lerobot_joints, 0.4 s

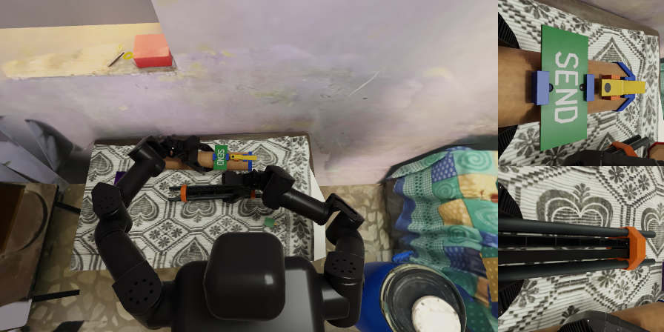R joints -39 -26 59 -113 -7 58 50, 374 83 45, -1 64 -77, 100 0 -1, 60. L joints -70 41 -91 -61 39 -5 -60, 522 139 37, -4 -71 -71, -100 6 0, 78. Camera 72 -13 1153, 35 -1 -94, -4 -100 -1
{"right_j1.pos": -39.4, "right_j2.pos": -25.7, "right_j3.pos": 59.1, "right_j4.pos": -112.7, "right_j5.pos": -7.3, "right_j6.pos": 58.0, "right_j7.pos": 49.9, "right_grip.pos": 63, "left_j1.pos": -70.2, "left_j2.pos": 41.2, "left_j3.pos": -91.4, "left_j4.pos": -60.9, "left_j5.pos": 38.6, "left_j6.pos": -5.0, "left_j7.pos": -60.0, "left_grip.pos": 82}

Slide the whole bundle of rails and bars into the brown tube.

{"right_j1.pos": -36.1, "right_j2.pos": -40.3, "right_j3.pos": 53.0, "right_j4.pos": -117.1, "right_j5.pos": -10.5, "right_j6.pos": 49.1, "right_j7.pos": 54.1, "right_grip.pos": 48, "left_j1.pos": -70.2, "left_j2.pos": 41.2, "left_j3.pos": -91.4, "left_j4.pos": -60.9, "left_j5.pos": 38.6, "left_j6.pos": -5.0, "left_j7.pos": -60.0, "left_grip.pos": 65}
